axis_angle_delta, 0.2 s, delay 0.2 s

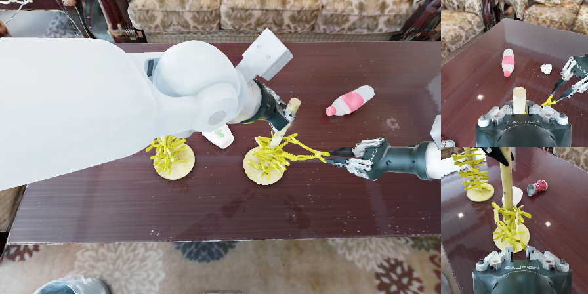R 529 -274 198, 39 52 -76, 80 -60 0, 23. L 588 -157 298, 36 -62 -70, -87 -50 -1, 21. Camera 302 0 707, 45 -1 -89, -1 -100 1

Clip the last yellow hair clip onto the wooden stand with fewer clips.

right position: 0.8 2.7 0.4; rotation: -0.54 -0.06 0.84 1.5; gripper: 1.2
left position: -0.1 0.1 -0.2; rotation: 0.71 0.64 -0.28 0.5; gripper: 0.9
